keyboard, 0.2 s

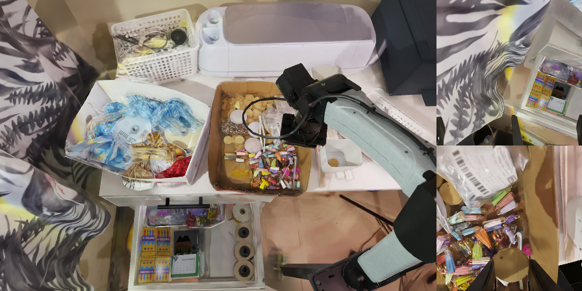R 204 662 291, 9 99 9, 98 -7 -20, 25. L -392 459 -16, -18 88 44, 92 0 39, 98. Camera 776, 0 92 39, 100 0 0

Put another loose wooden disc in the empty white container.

R> d27 f2 s6 k1 q1 x3
